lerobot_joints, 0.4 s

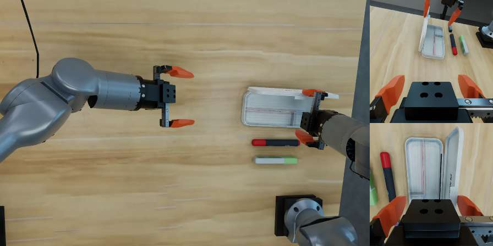R joints 12 94 -56 42 -3 -76, 285 -361 98, 18 0 -98, 98 -5 18, 90. L joints -39 127 -83 5 -45 27, 320 -91 131, -10 -84 -53, -99 1 17, 90. Camera 341 -15 734, -12 -11 -99, 0 -99 11
{"right_j1.pos": 11.6, "right_j2.pos": 94.3, "right_j3.pos": -56.3, "right_j4.pos": 41.9, "right_j5.pos": -2.6, "right_j6.pos": -75.7, "right_grip.pos": 99, "left_j1.pos": -39.3, "left_j2.pos": 126.5, "left_j3.pos": -82.8, "left_j4.pos": 4.5, "left_j5.pos": -44.6, "left_j6.pos": 27.5, "left_grip.pos": 99}

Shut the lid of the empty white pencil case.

{"right_j1.pos": 13.3, "right_j2.pos": 91.0, "right_j3.pos": -51.2, "right_j4.pos": 40.2, "right_j5.pos": -2.9, "right_j6.pos": -74.1, "right_grip.pos": 100, "left_j1.pos": -39.3, "left_j2.pos": 126.5, "left_j3.pos": -82.8, "left_j4.pos": 4.5, "left_j5.pos": -44.6, "left_j6.pos": 27.5, "left_grip.pos": 100}
